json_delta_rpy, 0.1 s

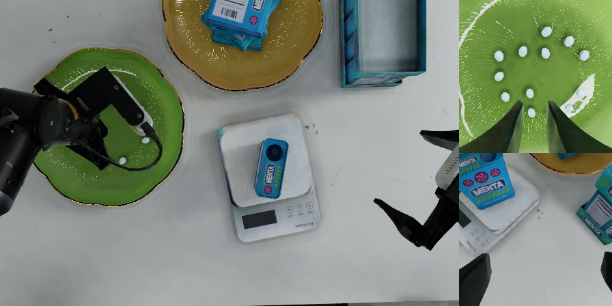R 259 -242 157, 37 52 -77, 81 -59 -1, 99. L 339 189 71, 1 -4 -100, -80 -60 2, 19. Camera 288 -29 805, 0 2 -100, -4 -100 -2

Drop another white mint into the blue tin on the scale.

{"right": {"grip": 1.00}, "left": {"position": {"x": 0.3, "y": 1.1, "z": -2.8}, "grip": 0.20}}
